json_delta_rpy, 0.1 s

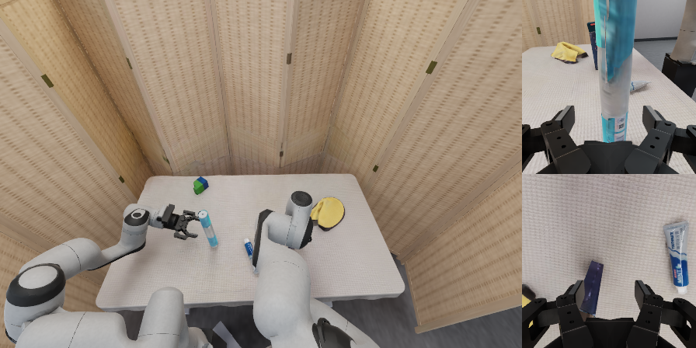R 375 -160 205, 9 2 -100, -16 99 1, 58. L 452 278 152, -9 -95 -31, -100 10 -2, 76. Camera -84 -50 1098, 69 2 -73, 1 -100 -2

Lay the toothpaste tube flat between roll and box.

{"left": {"position": {"x": 0.2, "y": 2.8, "z": 1.4}, "grip": 0.89}}
